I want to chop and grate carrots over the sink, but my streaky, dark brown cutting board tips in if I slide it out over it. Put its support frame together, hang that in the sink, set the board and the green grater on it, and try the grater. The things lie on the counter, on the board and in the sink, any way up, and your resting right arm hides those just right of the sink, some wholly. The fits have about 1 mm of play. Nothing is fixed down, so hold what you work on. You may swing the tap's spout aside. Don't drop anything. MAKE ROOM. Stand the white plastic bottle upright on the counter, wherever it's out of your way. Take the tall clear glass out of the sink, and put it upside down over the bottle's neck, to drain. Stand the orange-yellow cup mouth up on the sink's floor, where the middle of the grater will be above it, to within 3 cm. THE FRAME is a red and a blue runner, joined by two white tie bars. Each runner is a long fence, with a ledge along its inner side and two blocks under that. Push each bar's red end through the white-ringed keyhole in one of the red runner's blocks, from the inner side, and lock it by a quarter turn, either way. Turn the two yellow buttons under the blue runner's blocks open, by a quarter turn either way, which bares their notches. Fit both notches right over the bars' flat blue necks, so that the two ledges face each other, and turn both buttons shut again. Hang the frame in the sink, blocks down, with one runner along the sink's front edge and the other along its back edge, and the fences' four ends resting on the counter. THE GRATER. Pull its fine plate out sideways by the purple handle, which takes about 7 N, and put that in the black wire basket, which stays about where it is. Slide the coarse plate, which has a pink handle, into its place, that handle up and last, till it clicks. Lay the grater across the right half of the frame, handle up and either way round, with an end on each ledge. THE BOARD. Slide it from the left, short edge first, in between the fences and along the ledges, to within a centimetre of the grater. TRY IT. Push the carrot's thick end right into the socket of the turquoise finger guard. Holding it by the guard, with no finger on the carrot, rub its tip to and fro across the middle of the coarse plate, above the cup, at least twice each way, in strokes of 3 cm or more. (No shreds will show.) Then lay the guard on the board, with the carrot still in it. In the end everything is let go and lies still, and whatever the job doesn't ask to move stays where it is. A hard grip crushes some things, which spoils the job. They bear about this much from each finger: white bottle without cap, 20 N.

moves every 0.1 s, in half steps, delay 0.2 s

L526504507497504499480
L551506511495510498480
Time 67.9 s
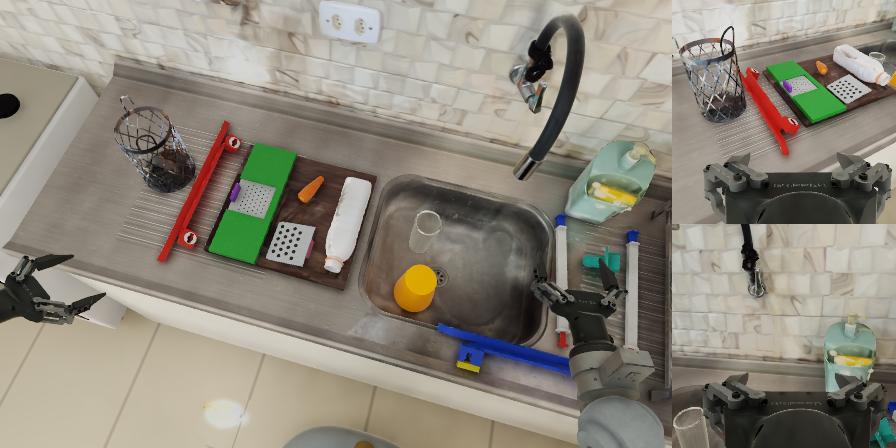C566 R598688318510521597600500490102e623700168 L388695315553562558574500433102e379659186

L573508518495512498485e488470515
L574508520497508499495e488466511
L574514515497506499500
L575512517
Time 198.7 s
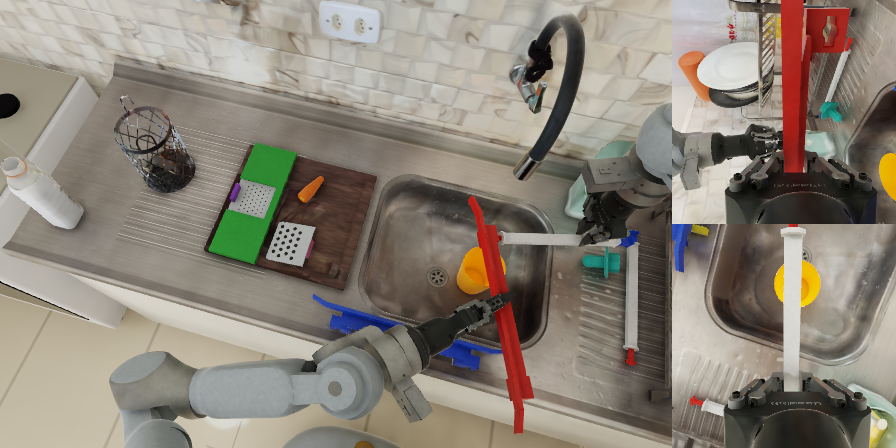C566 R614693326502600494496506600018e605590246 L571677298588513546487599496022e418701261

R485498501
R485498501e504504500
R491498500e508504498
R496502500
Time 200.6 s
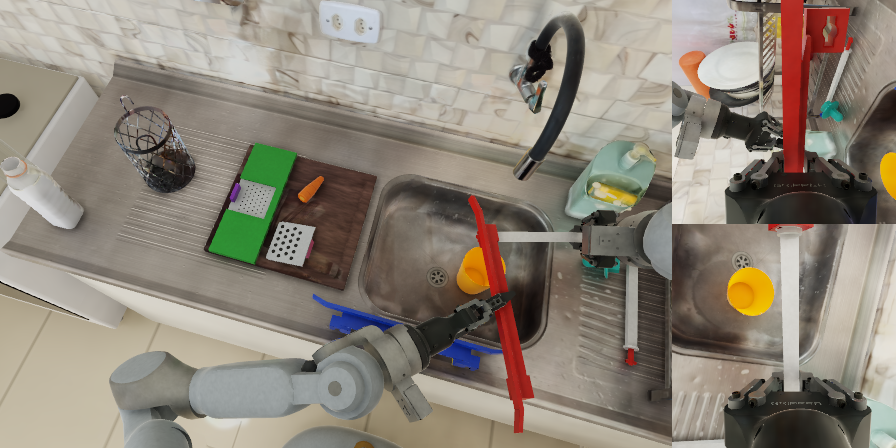C566 R611693327502592540503460592018e623584221 L571676298588513547487599496022e419701261

R499500494535506502490
R498500496538504503490
R498502496538504503490
R497506495536506504490
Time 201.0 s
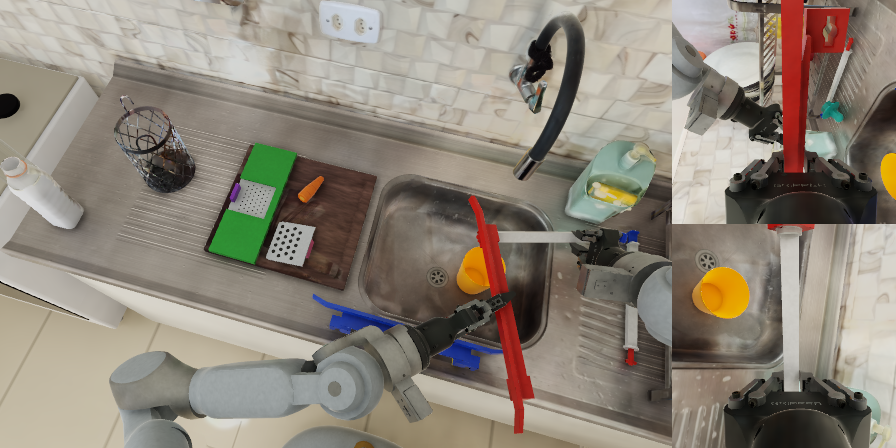C566 R611693327503576565507435575018e633590209 L571676298588513546488599496022e419701261

R497506495536506504490e527540486
R497506495536506504490e520538496
R499506494535506502490
R498508496534506505490
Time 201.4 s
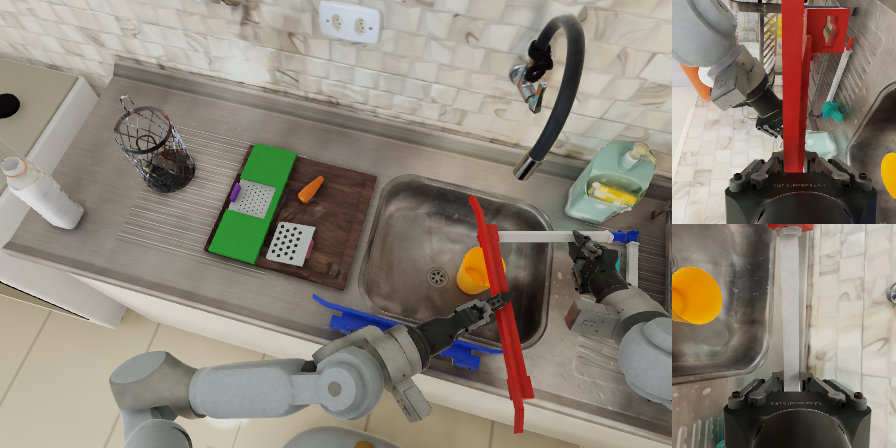C566 R611694327505555583511417554018e641600205 L571676298588513546487599496022e419701261

R498508496534506505490
R498506496536506504490e512556527
R498508496536506504490e507554539
R497508499532504506490
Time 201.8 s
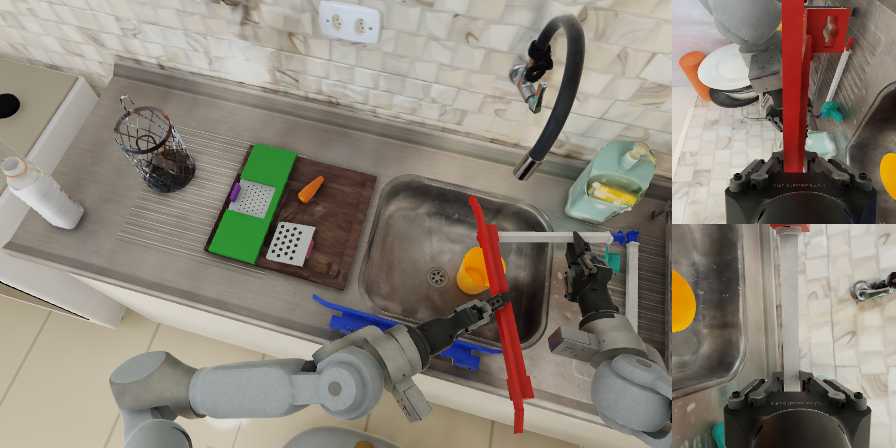C566 R611695327508531595515406530018e645611206 L571676298588513546487599496022e419701261

R497510499530504505490
R498506501517502502490
R498506501
L499496503
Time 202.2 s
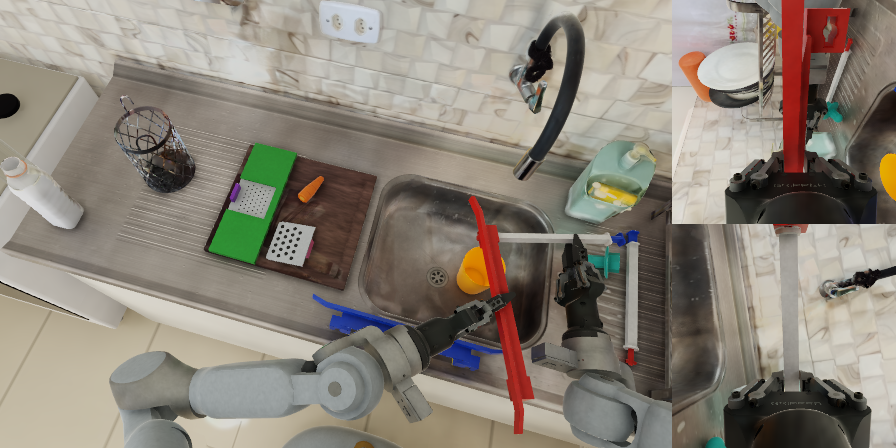C566 R611696327511510599518402508018e646622213 L571677298588514546487599496022e419701261

Re496496509 L499496503
Re496496509 L498496501
hold
hold
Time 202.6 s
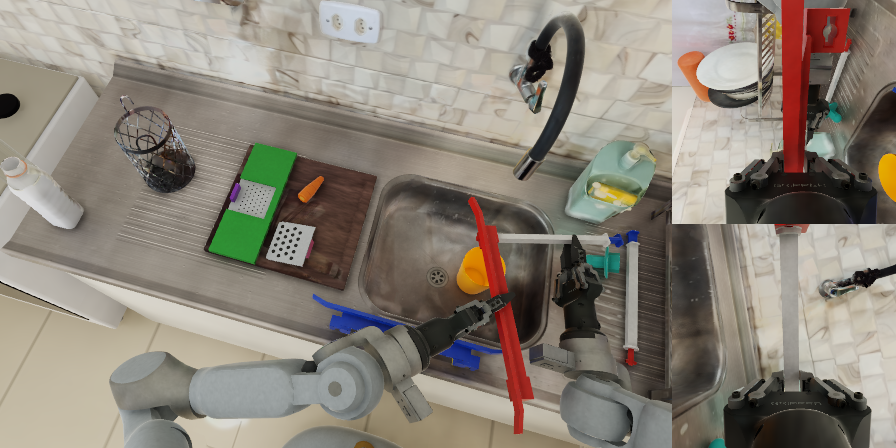C566 R610696327511509599518402507018e646623214 L571677298588514546487599495022e418701261

hold
R500500500500500500522
R500500500500500500522
R500500500500500500519
R502502499500500500506
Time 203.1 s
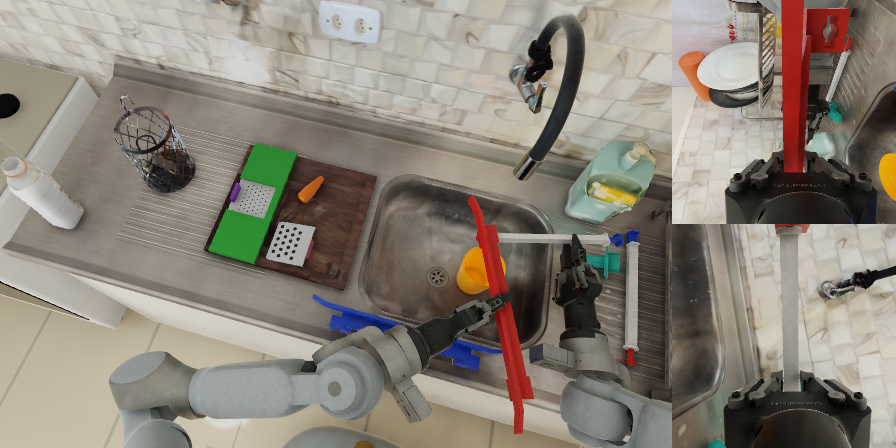C566 R610696327511509599518402507027e646623214 L571677298588513546487599496022e418701261

hold
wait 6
R497498472499500498500 L497500508
R494498446496498497500 L493502517500498500490
R502504444485490490500 L492504523
